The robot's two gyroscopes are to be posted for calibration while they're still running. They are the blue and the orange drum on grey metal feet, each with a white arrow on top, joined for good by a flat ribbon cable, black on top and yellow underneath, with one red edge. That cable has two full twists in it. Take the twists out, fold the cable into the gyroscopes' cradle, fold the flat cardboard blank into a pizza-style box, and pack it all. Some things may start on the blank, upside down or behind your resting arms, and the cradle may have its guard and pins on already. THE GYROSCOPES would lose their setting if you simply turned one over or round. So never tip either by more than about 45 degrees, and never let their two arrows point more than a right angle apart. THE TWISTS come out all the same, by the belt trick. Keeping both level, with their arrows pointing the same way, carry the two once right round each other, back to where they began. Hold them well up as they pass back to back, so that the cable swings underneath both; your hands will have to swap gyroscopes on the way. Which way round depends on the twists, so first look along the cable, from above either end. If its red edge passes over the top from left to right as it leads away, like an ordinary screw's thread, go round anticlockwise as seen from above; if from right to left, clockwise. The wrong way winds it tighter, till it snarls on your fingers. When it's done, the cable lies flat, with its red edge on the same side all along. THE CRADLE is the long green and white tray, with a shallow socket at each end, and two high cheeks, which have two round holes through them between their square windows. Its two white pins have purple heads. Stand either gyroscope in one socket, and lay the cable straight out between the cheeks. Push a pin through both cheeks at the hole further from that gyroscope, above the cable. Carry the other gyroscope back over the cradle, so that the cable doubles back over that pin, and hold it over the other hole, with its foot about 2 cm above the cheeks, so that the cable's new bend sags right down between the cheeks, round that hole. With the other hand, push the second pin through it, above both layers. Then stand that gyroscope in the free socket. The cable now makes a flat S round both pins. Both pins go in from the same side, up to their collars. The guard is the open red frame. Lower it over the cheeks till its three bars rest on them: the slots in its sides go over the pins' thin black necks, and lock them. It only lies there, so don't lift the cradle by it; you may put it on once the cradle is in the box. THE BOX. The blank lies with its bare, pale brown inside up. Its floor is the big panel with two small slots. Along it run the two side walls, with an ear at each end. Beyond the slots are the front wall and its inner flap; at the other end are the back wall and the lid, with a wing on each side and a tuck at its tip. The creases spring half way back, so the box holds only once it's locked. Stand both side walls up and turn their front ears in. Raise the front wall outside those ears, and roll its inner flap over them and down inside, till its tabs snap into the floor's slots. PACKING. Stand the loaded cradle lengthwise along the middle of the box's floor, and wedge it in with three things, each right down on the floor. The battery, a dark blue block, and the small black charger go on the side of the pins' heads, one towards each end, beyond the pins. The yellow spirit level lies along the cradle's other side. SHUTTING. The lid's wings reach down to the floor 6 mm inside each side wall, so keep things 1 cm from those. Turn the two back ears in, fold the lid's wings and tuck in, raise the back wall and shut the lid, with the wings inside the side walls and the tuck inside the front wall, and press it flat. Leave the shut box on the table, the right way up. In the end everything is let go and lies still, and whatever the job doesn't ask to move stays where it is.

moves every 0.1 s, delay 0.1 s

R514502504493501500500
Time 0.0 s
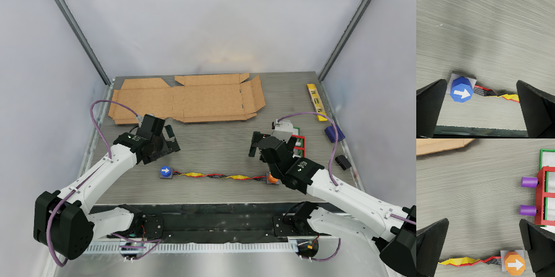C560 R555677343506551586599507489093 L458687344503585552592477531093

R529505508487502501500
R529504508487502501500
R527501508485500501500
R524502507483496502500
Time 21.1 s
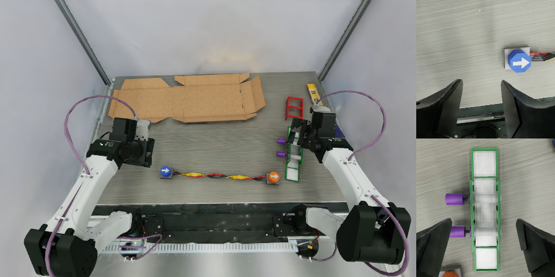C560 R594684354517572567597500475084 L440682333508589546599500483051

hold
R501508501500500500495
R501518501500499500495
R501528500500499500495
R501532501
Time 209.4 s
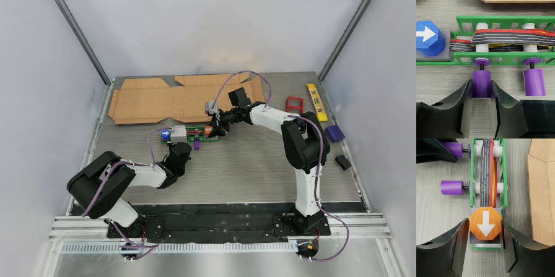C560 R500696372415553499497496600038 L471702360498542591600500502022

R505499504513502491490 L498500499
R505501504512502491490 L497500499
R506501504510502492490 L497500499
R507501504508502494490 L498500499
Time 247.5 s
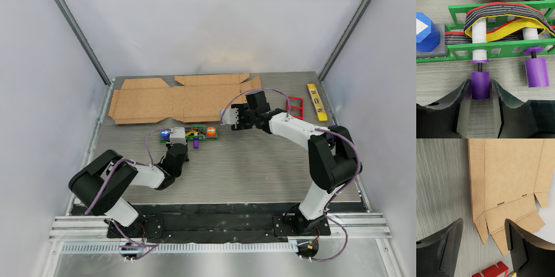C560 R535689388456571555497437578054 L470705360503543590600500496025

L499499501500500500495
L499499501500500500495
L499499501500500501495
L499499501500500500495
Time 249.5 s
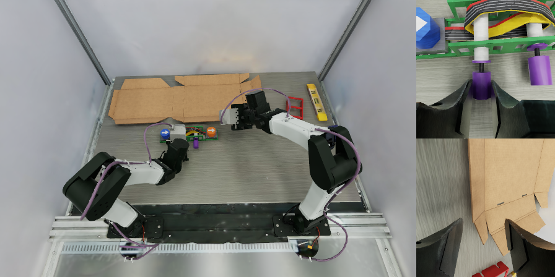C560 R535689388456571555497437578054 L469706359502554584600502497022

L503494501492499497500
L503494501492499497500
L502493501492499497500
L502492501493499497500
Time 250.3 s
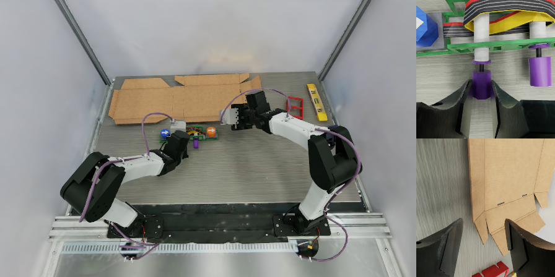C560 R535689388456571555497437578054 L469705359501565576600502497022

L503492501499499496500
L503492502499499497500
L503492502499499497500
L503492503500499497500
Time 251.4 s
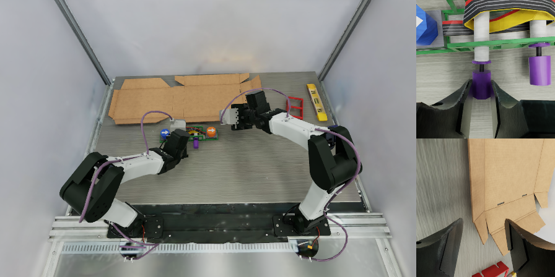C560 R535689388456571555497437578054 L469705358502567574600501497022

L503493503
L503493504
L503493504502499498500
L503493504503499498500
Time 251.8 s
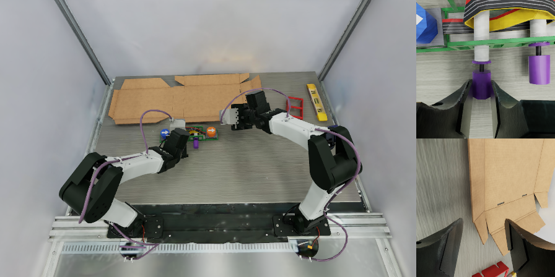C560 R535689388456571555497437578054 L469705358502568573600500497022

L503493504503499498500
L503494504503500499500
L502493505503500499500
L502493505503500499500
L502494505503500499500
L502494505503500499500
L503494504503500499500
L503493505503500499500
L502493505503500499500
L502493505503500499500
L503493505503499499500
L502493505502498500500
L502492505502497500500
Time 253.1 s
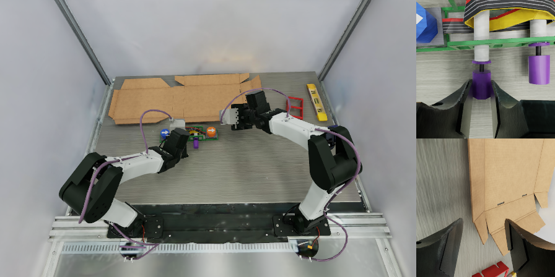C560 R535689388456571555497437578054 L469705358502568573600499498022

L502492505502496500500
L501492505502495501500
L500492506502495502500
L499493506503495502500
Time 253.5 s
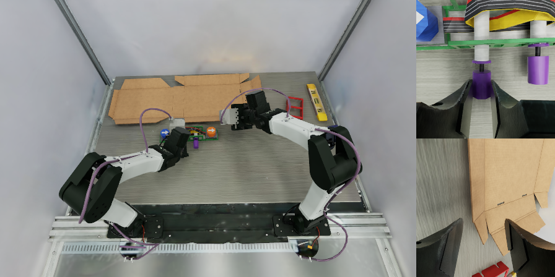C560 R535689388456571555497437578054 L470704358501570572600499500022

L499494506503496502500
L499497505503497502500
L499497505503497503500
L499497505503497503500
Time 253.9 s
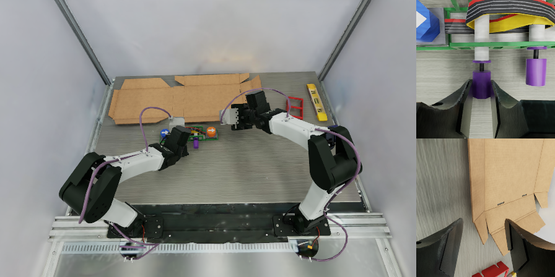C560 R535689388456571555497437578054 L470704358500570572600498502022

L499497505503498503500
L499497505503498503500
L499497505504498503500
L499497505504498503500
L499497505504498503500
L499497505504498503500
L499497505503498503500
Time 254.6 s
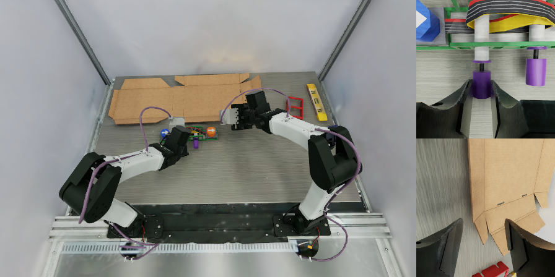C560 R535689388456571555497437578054 L470703358500570572600499502022

L499497505503498502500
L499498505503498501500
L499498505502498501500
L499498505502498501500
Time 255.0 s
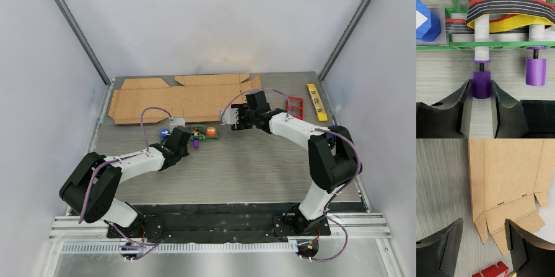C560 R535689388456571555497437578054 L470703358499569572600500502022

L499498505502498501500
L499498505502498501500
L499498505502498501500
L499498505502498501500
L499498504
L499498503
L499498503
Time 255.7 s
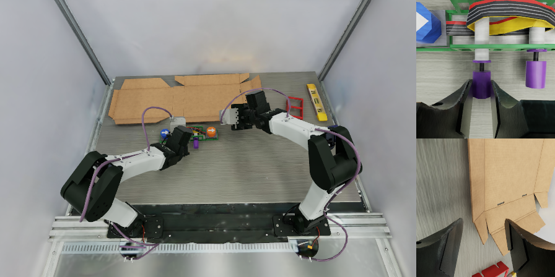C560 R535689388456571555497437578054 L470703359498569572600501503022

L499498503
L499498503
L499498502
L499499502
L500497502
L501496502
L501497502
L501497502
L501497503
L501497503
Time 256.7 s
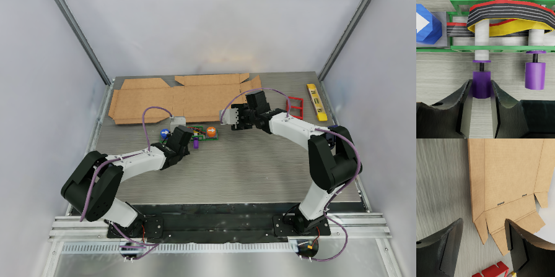C560 R535689388456571555497437578054 L470703359497569573600501504022

L501497503
L500497502
L500498502
L500498502
L500498501
L501498501
L501498501
L500498501
L500498501
L500498501
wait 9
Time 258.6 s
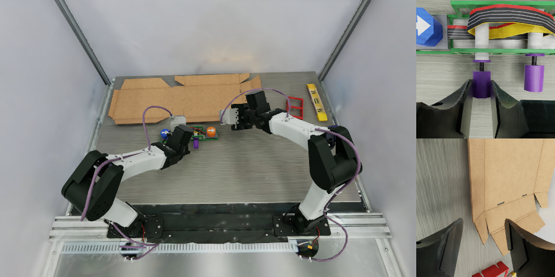C560 R535689388456571555497437578054 L470702360496568573600501504022

L501499501
L501499502
L501500503
L501500504
L501500505
L501500505
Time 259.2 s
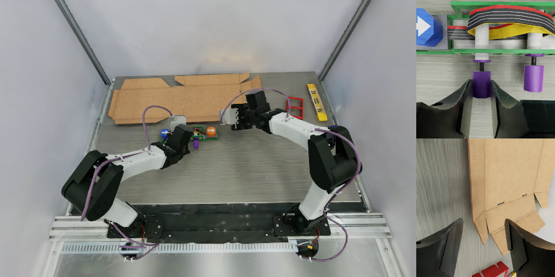C560 R535689388456571555497437578054 L470702360496568573600501504022

L501500506
L501502505
L501503505
L500503506
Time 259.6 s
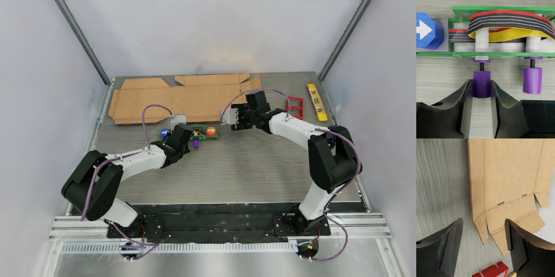C560 R535689388456571555497437578054 L470701361496568573600501504022

L501503506
L501503505
L501503504
L501503504
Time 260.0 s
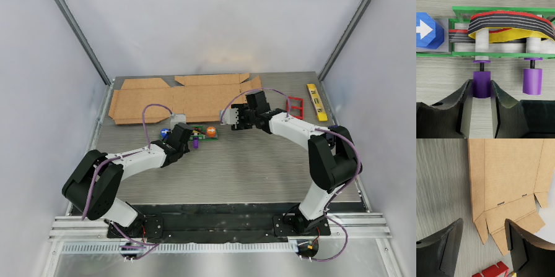C560 R535689388456571555497437578054 L470701361496568573600501504022

L501503504
L501503504
L501503504
L501503504
L501503503
L502503502
L502502501
L502502501
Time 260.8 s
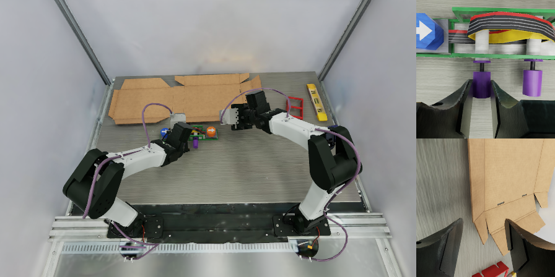C560 R535689388456571555497437578054 L470702362496568573600501504022

L502501501
L502502500
L502501500
L502501500
L501502500
L502501500
L502501500
L502501500
L502501500
L502501500
L502501500
L501501500
L501501500
L501502500
L501502500501501499500
L500502500
L500503500500502499500
L500503500
L499503499500503499500
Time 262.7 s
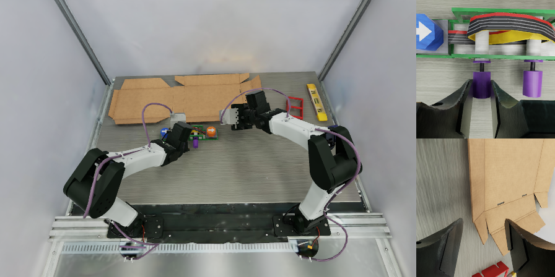C560 R535689388456571555497437578054 L470702363497568573600501503022

L500503499
L500503498
L500503497
L500503497
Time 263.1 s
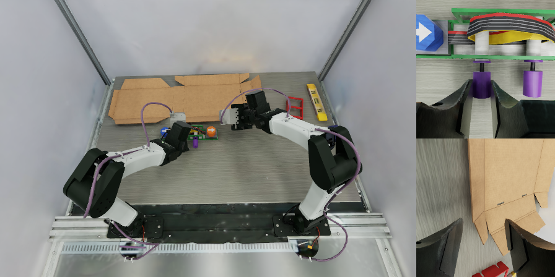C560 R535689388456571555497437578054 L469702363498568573600501502022

L500503498
L500503498
L500503499
L500503499
L500503499
L500503499
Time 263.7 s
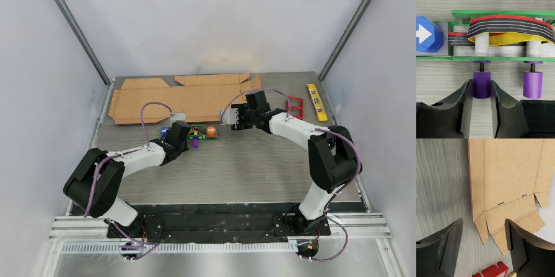C560 R535689388456571555497437578054 L469702364498568573600501502022

L500503498
L500503498
L500503498
L500503498
L500503498
L500503498
L500503498
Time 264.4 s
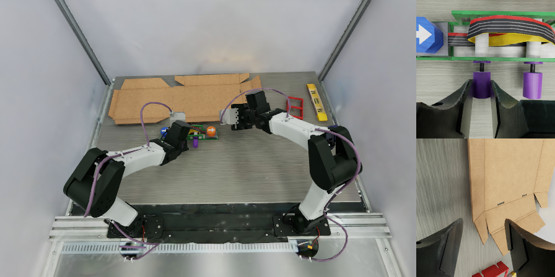C560 R535689388456571555497437578054 L469702364499568574600500501022

L500503498
L500503497
L500502497
L500502497
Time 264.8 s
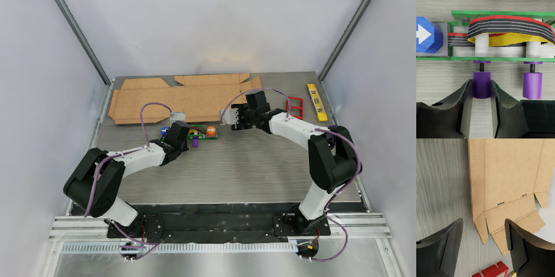C560 R535689388456571555497437578054 L469702364499567574600500501022

L500502497
L500502497
L500502497
L500502497
L500502497
L500502497
L500502497
L499502498
L499502498
L499502498
L499502497
L499502498
L499502498
L499502498
L499502497499500501527
L499502497499500501527
L498503497499500501519
